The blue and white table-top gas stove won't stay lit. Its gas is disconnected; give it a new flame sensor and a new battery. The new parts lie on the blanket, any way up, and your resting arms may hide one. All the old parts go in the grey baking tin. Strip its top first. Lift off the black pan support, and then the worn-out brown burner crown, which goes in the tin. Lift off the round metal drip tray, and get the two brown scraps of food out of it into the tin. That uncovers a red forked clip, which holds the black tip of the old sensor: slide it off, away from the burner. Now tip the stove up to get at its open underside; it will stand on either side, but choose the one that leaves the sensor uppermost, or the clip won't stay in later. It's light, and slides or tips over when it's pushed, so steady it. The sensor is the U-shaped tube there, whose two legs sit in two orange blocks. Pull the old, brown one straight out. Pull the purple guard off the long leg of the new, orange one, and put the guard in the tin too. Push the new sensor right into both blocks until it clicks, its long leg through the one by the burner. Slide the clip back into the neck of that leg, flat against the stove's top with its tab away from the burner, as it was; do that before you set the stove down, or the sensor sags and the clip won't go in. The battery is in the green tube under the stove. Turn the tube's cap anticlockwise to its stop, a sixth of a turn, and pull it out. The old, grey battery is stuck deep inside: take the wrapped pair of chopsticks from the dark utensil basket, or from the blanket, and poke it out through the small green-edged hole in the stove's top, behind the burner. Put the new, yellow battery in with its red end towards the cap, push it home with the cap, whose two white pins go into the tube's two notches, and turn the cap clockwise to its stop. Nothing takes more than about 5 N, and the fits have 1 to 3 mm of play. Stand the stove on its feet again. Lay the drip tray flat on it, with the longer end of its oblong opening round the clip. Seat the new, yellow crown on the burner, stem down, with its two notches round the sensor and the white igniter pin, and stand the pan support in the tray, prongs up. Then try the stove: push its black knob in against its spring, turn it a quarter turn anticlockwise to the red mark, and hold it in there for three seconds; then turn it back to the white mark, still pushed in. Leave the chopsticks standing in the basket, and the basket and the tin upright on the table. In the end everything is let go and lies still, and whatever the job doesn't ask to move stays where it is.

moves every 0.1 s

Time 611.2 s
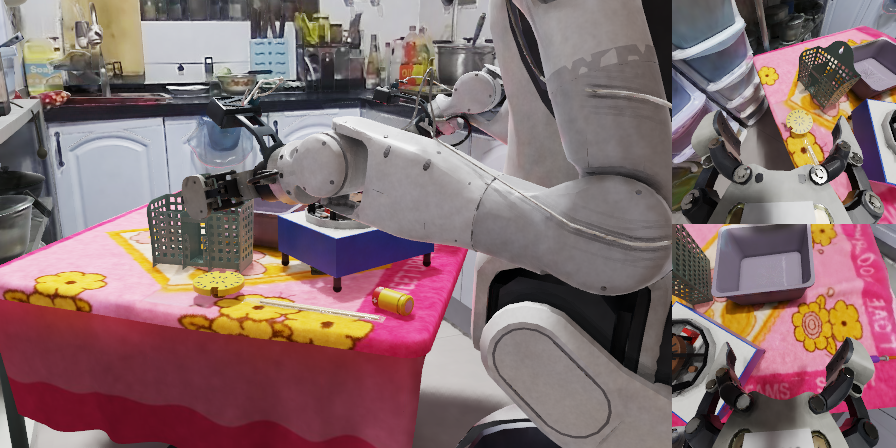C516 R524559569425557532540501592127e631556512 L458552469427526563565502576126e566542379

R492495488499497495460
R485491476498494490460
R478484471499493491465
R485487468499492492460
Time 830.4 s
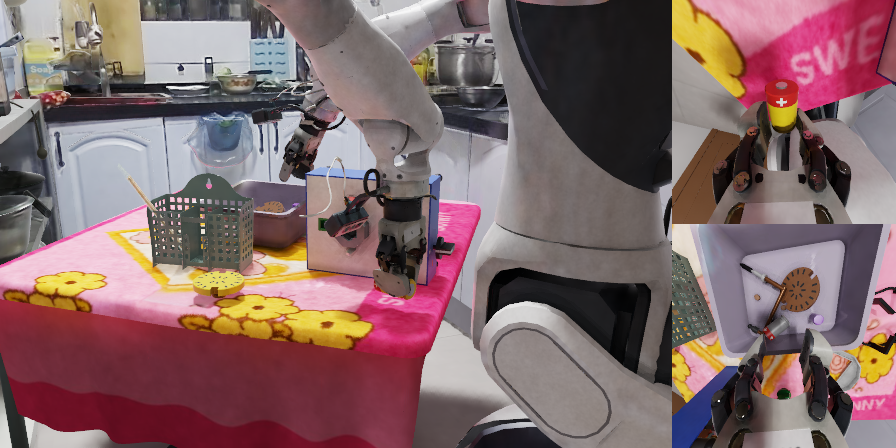C516 R478568573456589513540506592047e576477561 L528590468500600503568498573034e488471426

R523479496488498504500 L498460513504506499490e507454503
R520484494488497504500 L497464516505510499490
R520487496489498503500 L497467516505510499490
R520488496489499503500 L497466516506509499490
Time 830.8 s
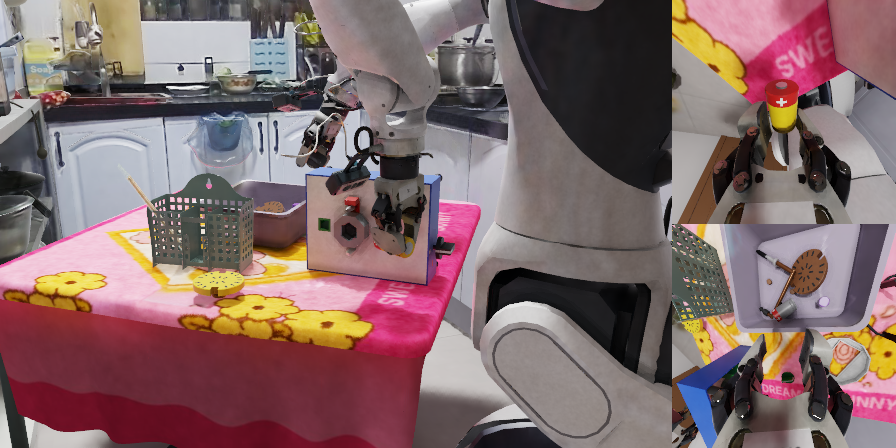C516 R487561570451587497535523591047e589473570 L527576474503600509577492563034e491455426

R520487495488498504500 L498465517506509499490
R520488495488498504500 L498466517506510498490
R520488496489499503500 L498466518506510498490
R520488496489498503500 L497466517506509499490
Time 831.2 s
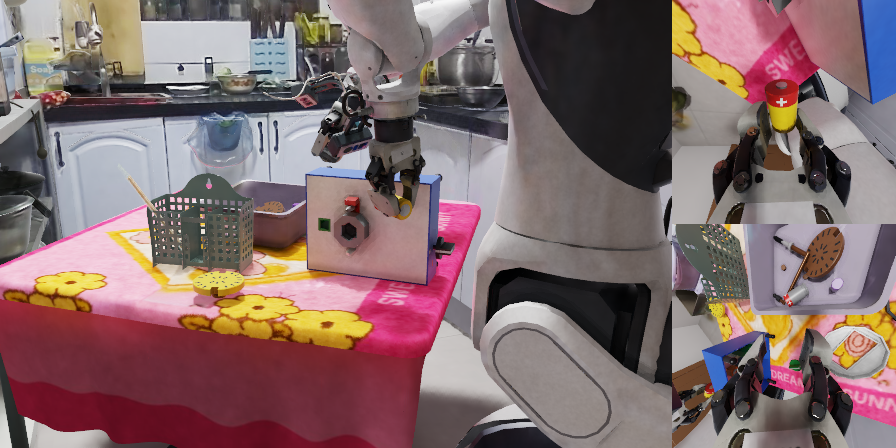C516 R495556567447582480531540586047e600474574 L527562480508598516585485550034e494445421

R520487496488498504500 L498466517506509499490
R521487497488498504500 L498467519506510498490
R521487496488498504500 L497468523506510498490e503492488
R519488496489499503500 L495472522506508499490e501496490
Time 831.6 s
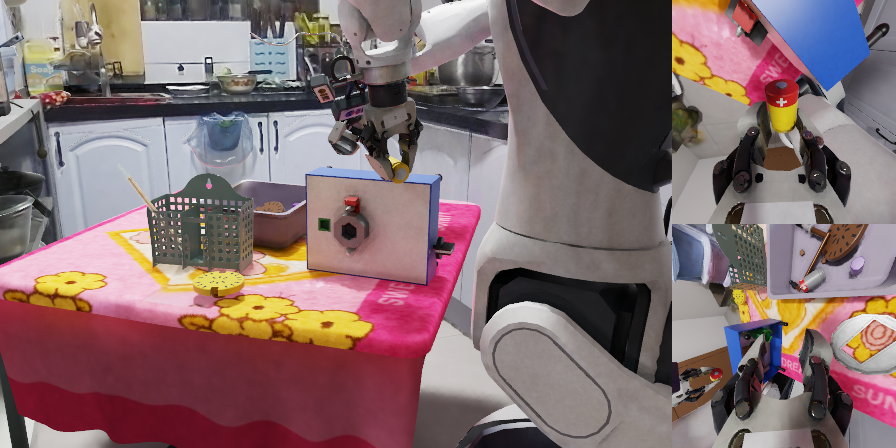C516 R503551565443574465525557579047e611475577 L527550487514597522591479536034e496439417

R520488496489499503500 L497476526506509498490
R521487495487498504500 L497478530506510497490
R519490497489498504500 L496481528505509498490
R520493497490498503500 L496486529505508498490
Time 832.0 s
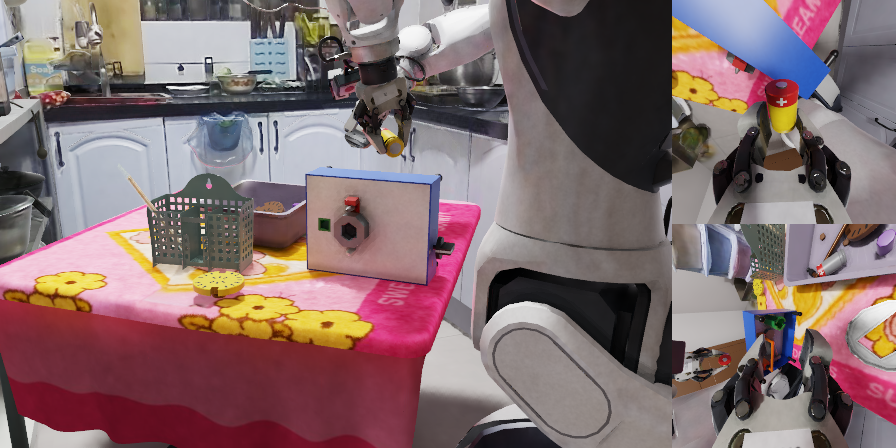C516 R511546563441564451519570569047e620478578 L526542498521594527594473521034e496438418

R522493495488498503500 L497489534505509498490
R521495496489499503500 L497491532504509498490
R521498496489499503500 L498494533504508497490e495516517
R522499494488498503500 L497496536504508497490e495521520
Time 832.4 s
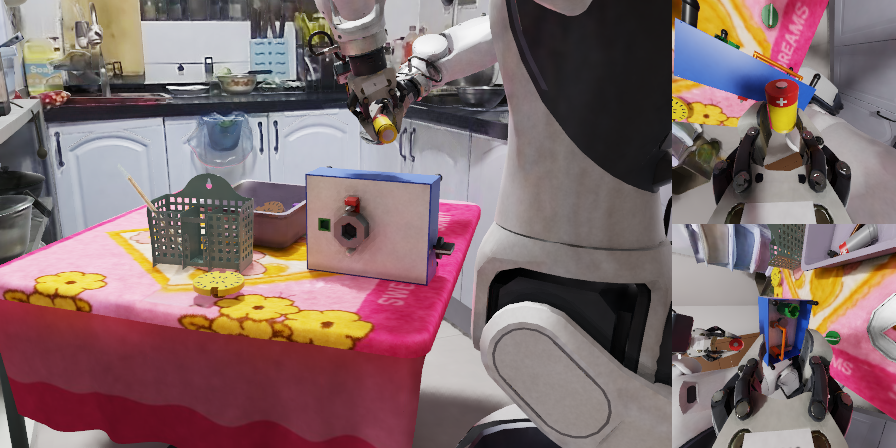C516 R519543560439551439512582556047e627481579 L525538511527592529595469507034e496442425

R524501496489498503500 L498497538505509496490
R524501496489498503500 L499501538505509497490
R525502495488498503500 L499505537504508498490
R523503496489499503500 L501506533504508498490
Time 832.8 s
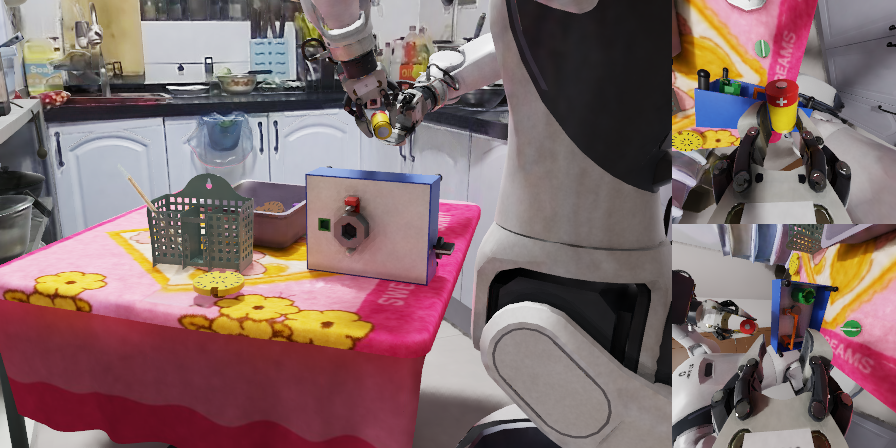C516 R528542558439536429505591542047e632485578 L525539525535588531594466492034e497450436

R514504499494500501500 L501511532504507498490
R506504501 L502517531504507499490
R502502501 L504518528504507500490e505529523
R501502501 L503511517502504499490e502520512
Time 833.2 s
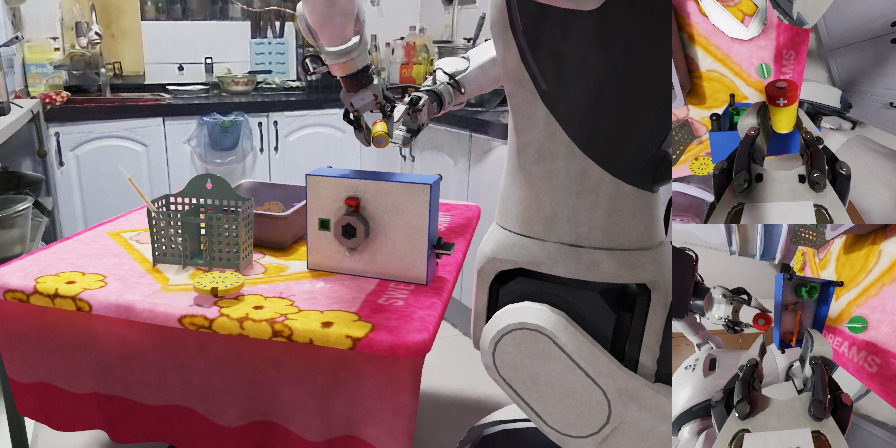C516 R530542557439534428505592539047e634486578 L526545536539587532592466481034e499458445

R501502501 L504509513502503498490
R501502501 L502510514502503500490
R501502501 L503511513502503500490
R501502501 L502509511
